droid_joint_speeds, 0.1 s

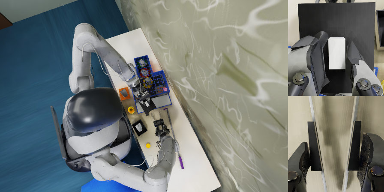R joints 43 -62 -76 -104 -12 -25 -9, 382 -144 37, 3 55 -83, 100 -5 0, 52. L joints 107 64 -103 -133 -6 -10 27, 330 32 236, 24 -80 -55, -97 -20 -15, 17. Camera 227 -186 1360, 9 23 -97, 94 -33 1

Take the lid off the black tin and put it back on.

[-0.16, -0.01, 0.03, 0.08, -0.04, 0.05, -0.03, 0.59, 0.00, 0.00, 0.00, 0.00, 0.00, 0.00, 0.00, 0.99]
